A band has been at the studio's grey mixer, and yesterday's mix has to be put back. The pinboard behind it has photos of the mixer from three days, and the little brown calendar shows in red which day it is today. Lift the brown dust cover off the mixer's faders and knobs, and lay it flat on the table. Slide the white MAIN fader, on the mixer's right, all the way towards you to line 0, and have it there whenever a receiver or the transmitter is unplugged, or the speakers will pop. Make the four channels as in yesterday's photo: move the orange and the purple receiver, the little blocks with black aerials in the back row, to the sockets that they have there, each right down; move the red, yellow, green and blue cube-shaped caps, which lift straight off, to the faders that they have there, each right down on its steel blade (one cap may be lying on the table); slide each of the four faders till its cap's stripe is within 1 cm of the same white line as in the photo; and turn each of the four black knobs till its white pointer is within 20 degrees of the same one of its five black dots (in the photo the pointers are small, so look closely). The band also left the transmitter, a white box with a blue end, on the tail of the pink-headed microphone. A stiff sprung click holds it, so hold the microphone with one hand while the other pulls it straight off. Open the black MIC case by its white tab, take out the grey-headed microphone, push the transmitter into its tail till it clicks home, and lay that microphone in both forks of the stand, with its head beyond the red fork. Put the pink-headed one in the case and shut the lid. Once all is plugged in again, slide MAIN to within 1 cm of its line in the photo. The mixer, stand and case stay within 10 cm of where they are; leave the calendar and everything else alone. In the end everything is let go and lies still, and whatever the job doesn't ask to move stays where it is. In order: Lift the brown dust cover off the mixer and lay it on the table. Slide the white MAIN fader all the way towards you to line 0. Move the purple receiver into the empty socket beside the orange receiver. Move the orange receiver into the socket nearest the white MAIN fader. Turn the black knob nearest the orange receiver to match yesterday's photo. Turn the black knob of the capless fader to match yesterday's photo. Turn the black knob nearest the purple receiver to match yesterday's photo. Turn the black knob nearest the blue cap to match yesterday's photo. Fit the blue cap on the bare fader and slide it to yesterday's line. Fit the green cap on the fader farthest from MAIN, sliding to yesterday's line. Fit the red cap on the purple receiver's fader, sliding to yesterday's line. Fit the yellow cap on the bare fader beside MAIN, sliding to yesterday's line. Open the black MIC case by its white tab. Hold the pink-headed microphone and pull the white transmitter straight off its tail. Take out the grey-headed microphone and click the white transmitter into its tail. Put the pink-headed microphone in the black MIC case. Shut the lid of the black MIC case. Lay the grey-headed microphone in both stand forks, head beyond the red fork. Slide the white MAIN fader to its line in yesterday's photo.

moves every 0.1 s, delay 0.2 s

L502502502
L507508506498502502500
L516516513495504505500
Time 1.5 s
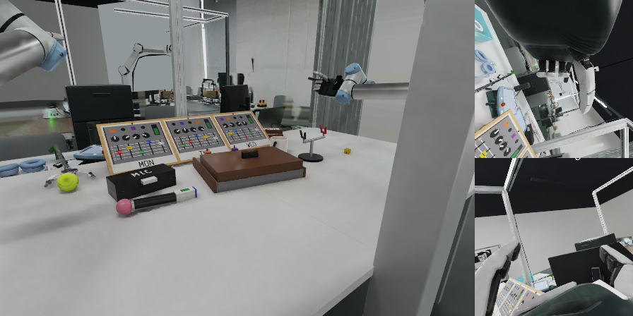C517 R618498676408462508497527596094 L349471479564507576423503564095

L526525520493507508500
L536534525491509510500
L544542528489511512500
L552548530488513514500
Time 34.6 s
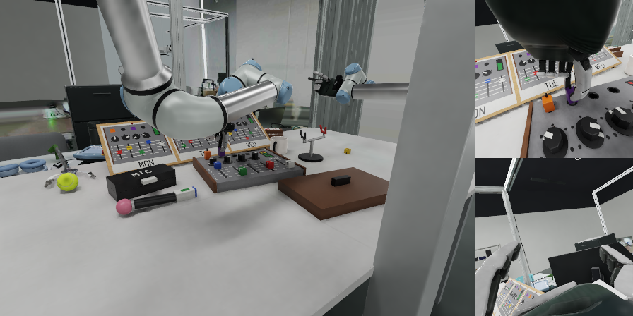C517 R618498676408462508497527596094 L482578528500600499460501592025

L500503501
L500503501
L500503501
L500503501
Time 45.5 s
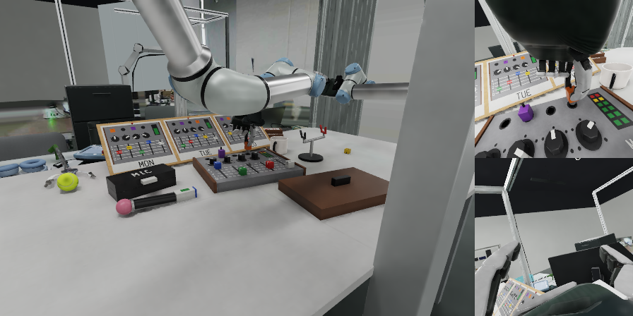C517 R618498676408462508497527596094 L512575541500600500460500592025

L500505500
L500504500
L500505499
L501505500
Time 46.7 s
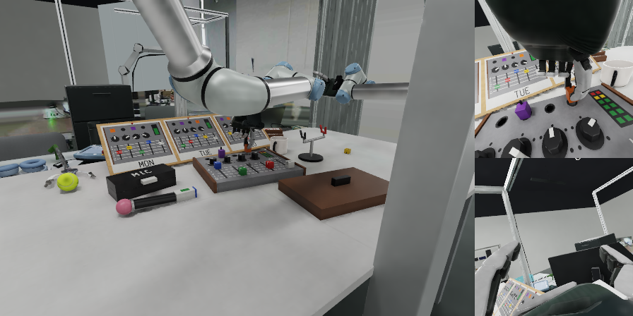C517 R618498676408462508497527596094 L512579542500600500460500592025

L500505499
L500505499
L500505499
L500505499
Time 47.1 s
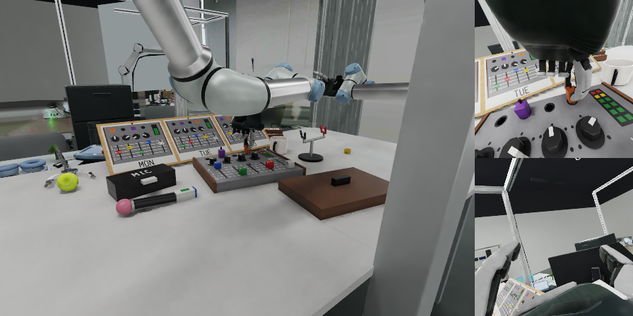C517 R618498676408462508497527596094 L512579542500600500460500592025

L500504499
L500503499
L500503499
L500502499
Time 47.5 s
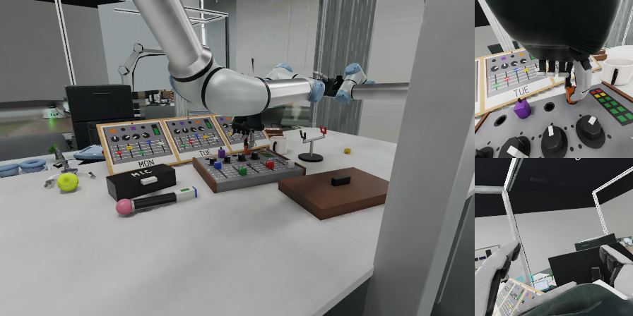C517 R618498676408462508497527596094 L512580542500600500460500592025

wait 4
L500502500
L500503500
L500502500500500500525
L500501500500500500525
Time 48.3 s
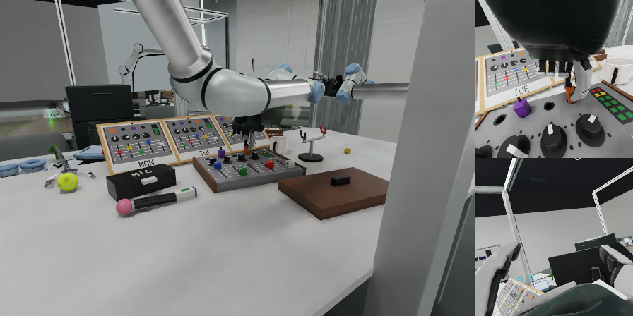C517 R618498676408462508497527596094 L512581542500600500460500591025

L500501499500500500515
L500501500500500500505
hold
hold
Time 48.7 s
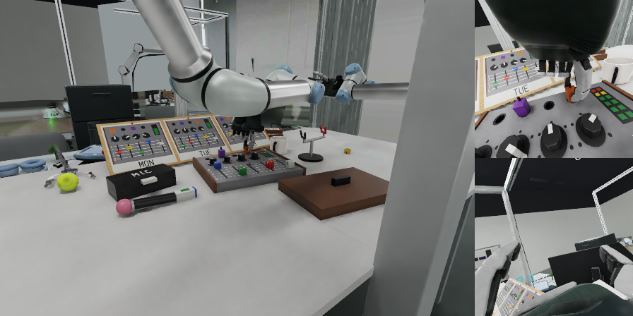C517 R618498676408462508497527596094 L512581541500600500460500592037

L501498501
L501492501500500500506
L501487501500500500506
L500482501500500500507
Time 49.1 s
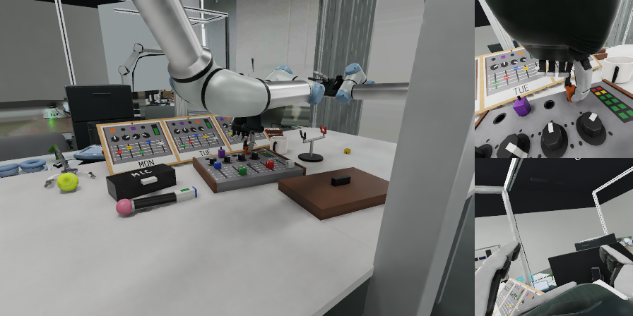C517 R618498676408462508497527596094 L512580541500600500460500592039

L498482501500500500507
L499482501500500500507
L499482501501500500506
L499488502501500500505
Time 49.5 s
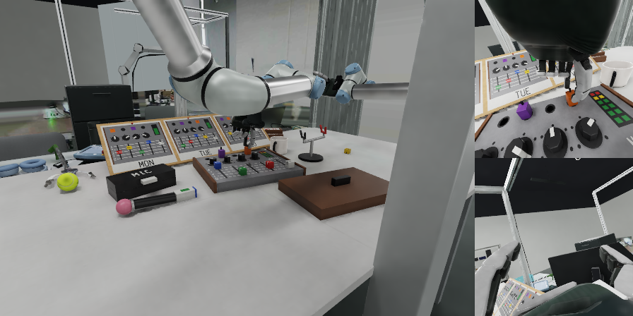C517 R618498676408462508497527596094 L512575541500600499460501592043

L498494502
L496501500
L497500500
L497500501
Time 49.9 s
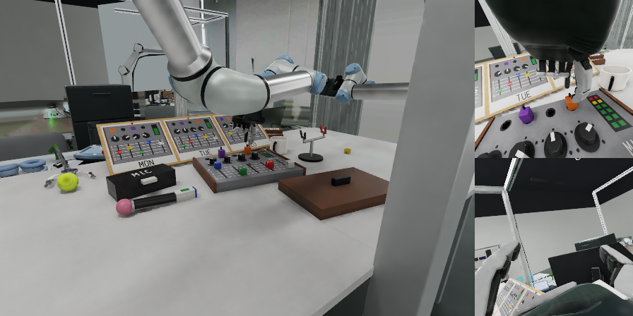C517 R618498676408462508497527596094 L513572541500600500460500592044

L498500500
hold
hold
hold
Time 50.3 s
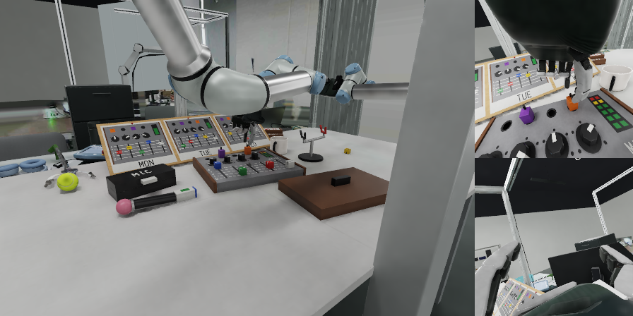C517 R618498676408462508497527596094 L512572542500600500460500592044

hold
L504494490499496500500
L512483473499489500500
L517476468500486500500
L514482481501491499500
L507493495
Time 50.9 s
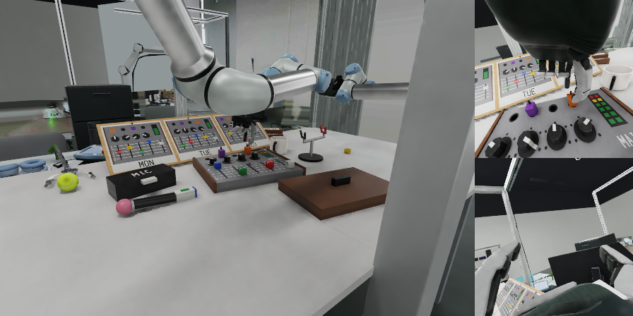C517 R618498676408462508497527596094 L514568534499600499450500587044

L504499501
L502499501
L502499501
hold
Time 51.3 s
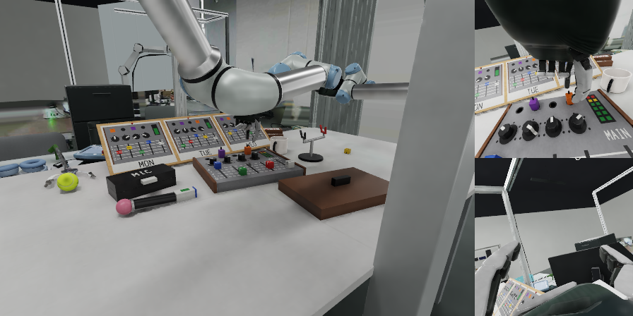C517 R618498676408462508497527596094 L516566533500600500448500585044

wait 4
L503507494500498500500
L508519482500493500500
L512529471500488500500
L511525473500489501500
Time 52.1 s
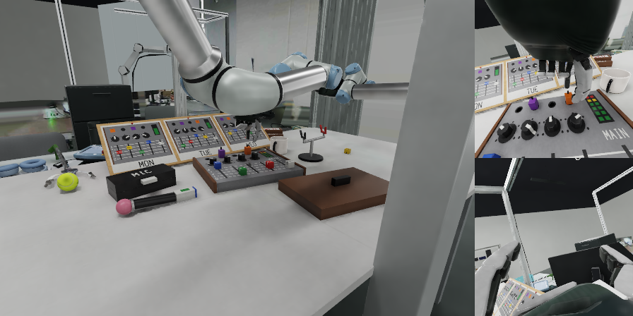C517 R618498676408462508497527596094 L518570529500600500443500582044

L507512486500494500500
L502503496
hold
hold
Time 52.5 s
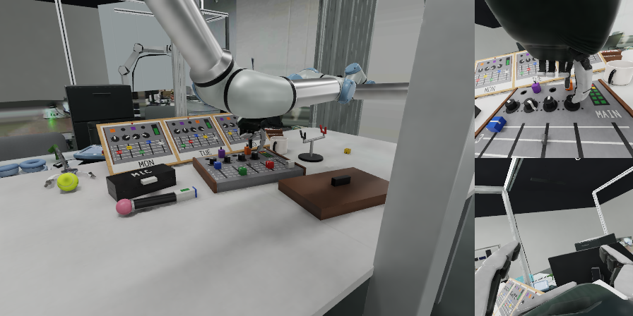C517 R618498676408462508497527596094 L520575524500600500437501578044

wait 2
L498506500
L498511500
L499511500
L499510499
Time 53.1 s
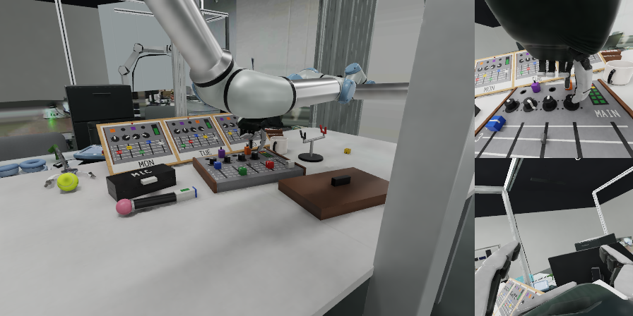C517 R618498676408462508497527596094 L520577524501600500437500578044

L500511499
L500511499
L501510499
L501508499
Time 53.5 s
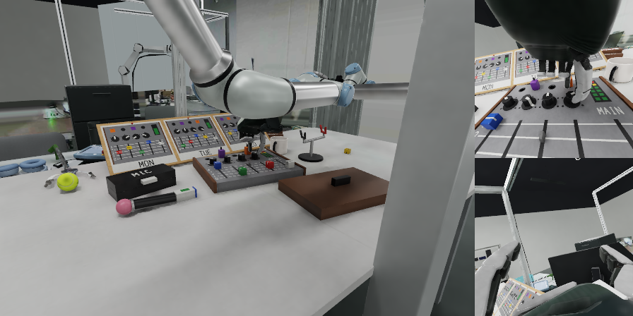C517 R618498676408462508497527596094 L520580524500600500437500578044

L501506499
L501503499
L501502499500501501495
L501502499500501500495
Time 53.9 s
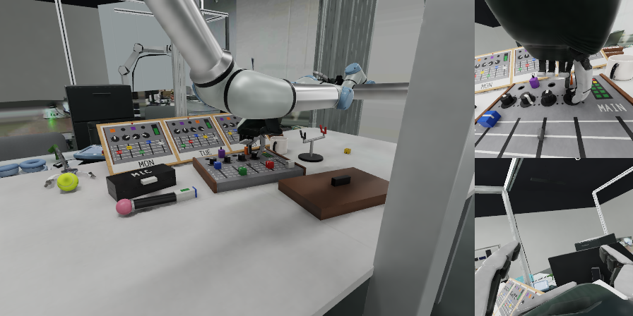C517 R618498676408462508497527596094 L520581524500600500437500578044

L501502499500500500495
L501501499500500500495
L500500499500500501495
L502499500500501500495
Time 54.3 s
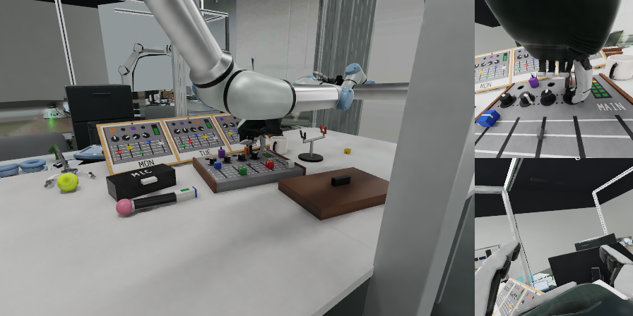C517 R618498676408462508497527596094 L519582524500600500437500578040

L501500500500500500495
L500500500500500500495
L499500500500500500495
L501499500500500500495
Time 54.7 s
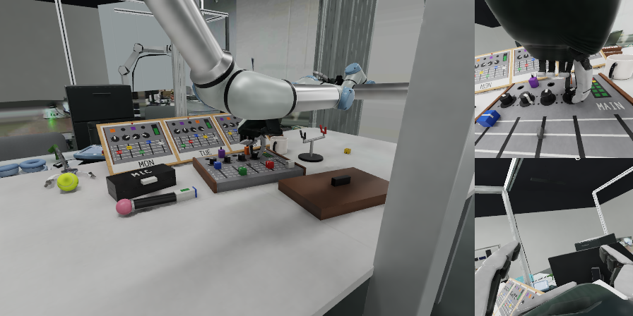C517 R618498676408462508497527596094 L520582524500600500438500578033

L500501500500500500495
L499501499500500500495
L501500500500500500495
L501500500500500500495
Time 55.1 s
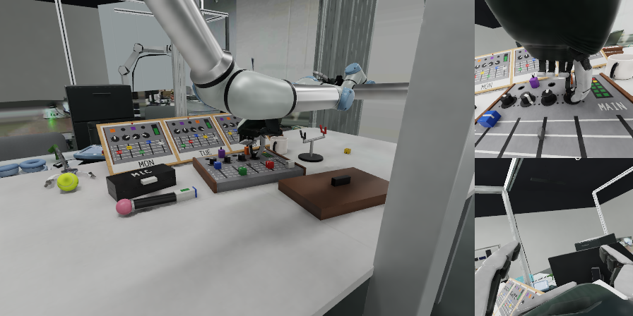C517 R618498676408462508497527596094 L520582524500600500438500578028

L501500500500500500495
L501500500500500500495
L501500500500504500508
L501500500500509500500
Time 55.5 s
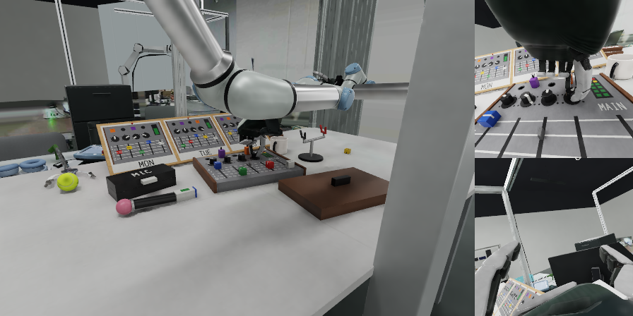C517 R618498676408462508497527596094 L520582524500600500438500578028

L500500500500512499500
L500500500500512499500
L500500500500511500500
L500501500500511500500
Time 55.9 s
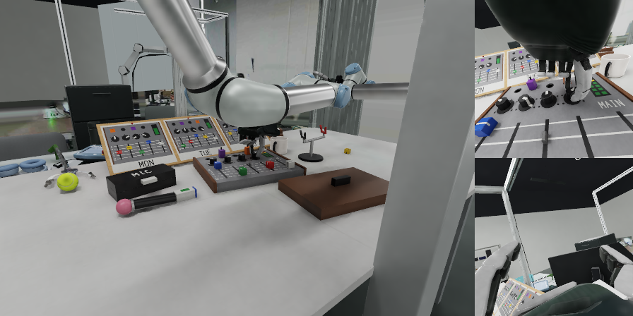C517 R618498676408462508497527596094 L520582524500600500448500585028

L500501500500511500500
L500500500500512500500
L499500500500512500500
L499500500500512500500
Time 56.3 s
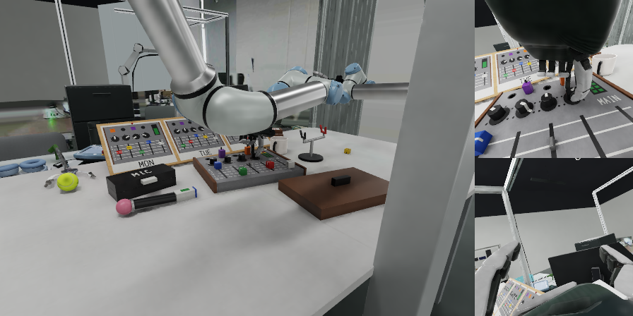C517 R618498676408462508497527596094 L520582524500600500461500592028

L500501500500512500500
L500501500500512500500
L500500500500511500500
L500500500500511500500
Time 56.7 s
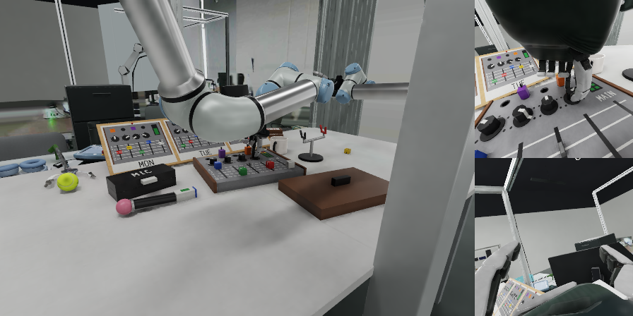C517 R618498676408462508497527596094 L520582524500600500477500597028

L499500500500512500500
L499500500500512500500
L499501500500512500500
L499501500500511500500
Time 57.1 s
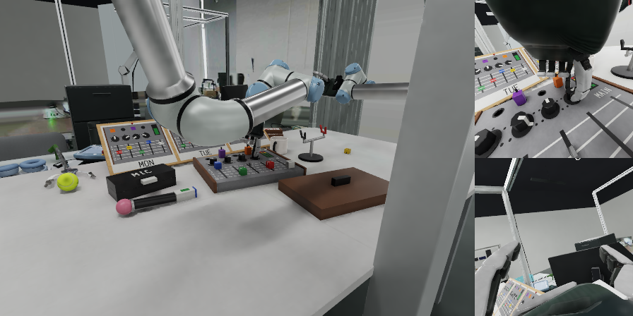C517 R618498676408462508497527596094 L520582524500600500490500600028

L500500500500512500500
L499500500500511500500
L499500500500512500500
L499500500499511500500
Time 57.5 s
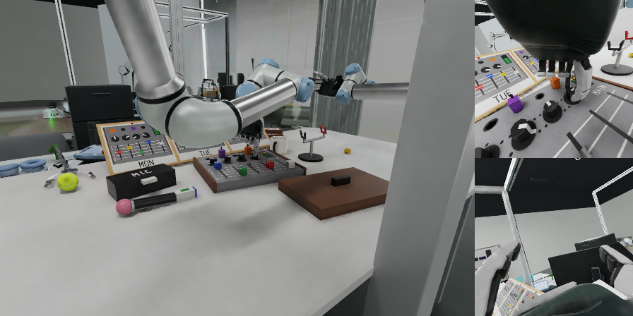C517 R618498676408462508497527596094 L520582524500600500507500600028

L499501500499512500500
L499501500500511500500
L499501500500512500500
L499501500500512500500
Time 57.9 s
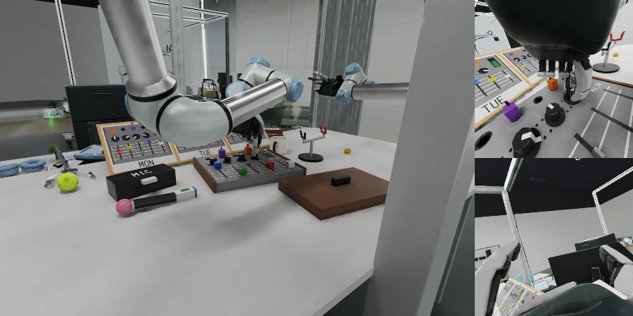C517 R618498676408462508497527596094 L520582524500600500520500598028

L499500500500512500500
L499500500500511500500
L499501500500507500500
hold
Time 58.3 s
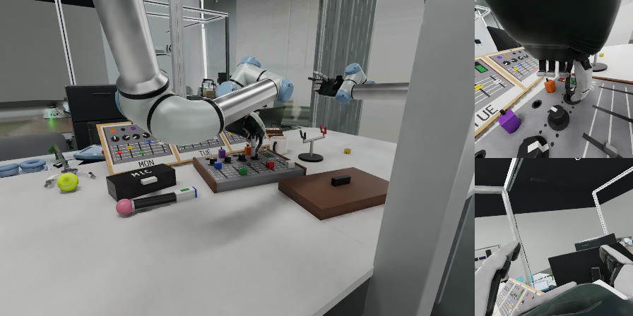C517 R618498676408462508497527596094 L520582524500600500534500594028

L499501500500500500521
L499501500500500500521
L499501500500500500510
L499500500500500500505
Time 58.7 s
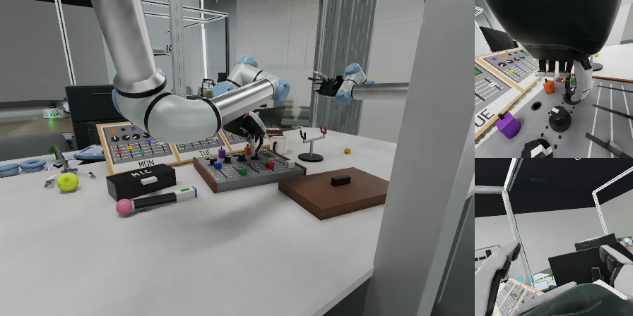C517 R618498676408462508497527596094 L520582524500600500537500593036

hold
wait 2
L499495500500500500506
L499490500500500500506
L500486500500500500507
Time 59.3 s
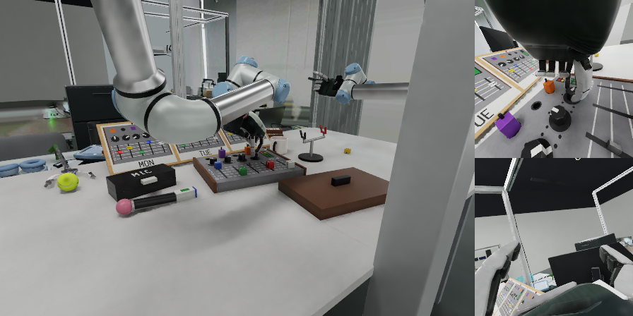C517 R618498676408462508497527596094 L520581524500600500537500593039

L501484501500500500506
L502483502500500500507
L502484502501500499506
L502489502501500499505
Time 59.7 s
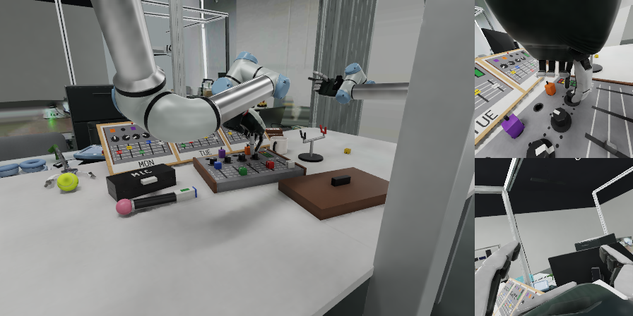C517 R618498676408462508497527596094 L519577524499600499536501593043

L501494501
hold
hold
hold
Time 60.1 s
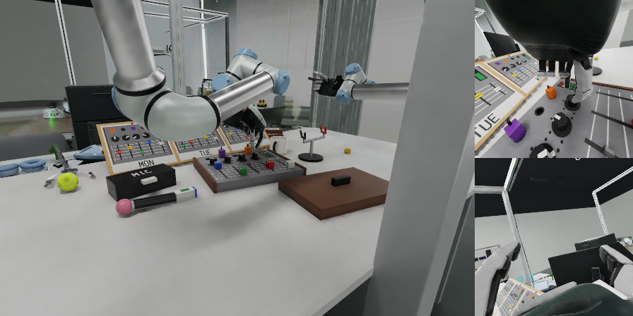C517 R618498676408462508497527596094 L519575524500600500536500593044

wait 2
L500498500498498500500
L499497498495491499500
L498493495490481498500
L497488492487473497500
L497481490486468497500
L495474490488465497500
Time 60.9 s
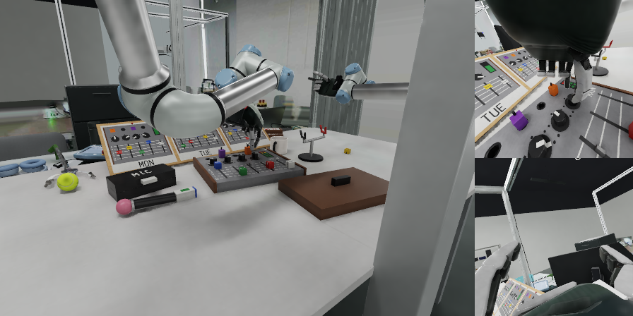C517 R618498676408462508497527596094 L518573522503599489517510598044

L494469490491466499500
L494468491494470500500
L494471493496476501500
L497480496498485501500
